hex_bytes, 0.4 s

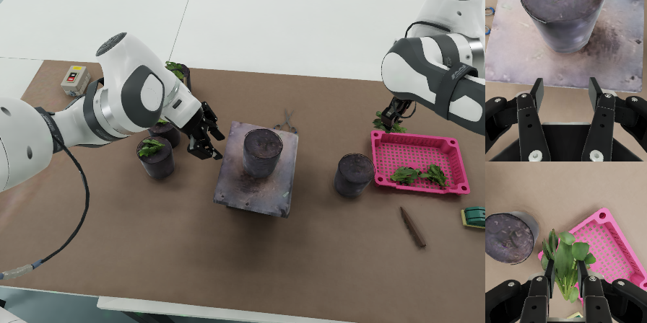R 364 670 554, 3 100 1, 69 -3 72, 26. L -64 692 497, 50 87 -4, -8 0 -100, 55. Camera 864, -1 84 55, 100 1 0

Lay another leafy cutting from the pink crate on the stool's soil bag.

97763D7A27FC8006C9B418008008008008008005D5
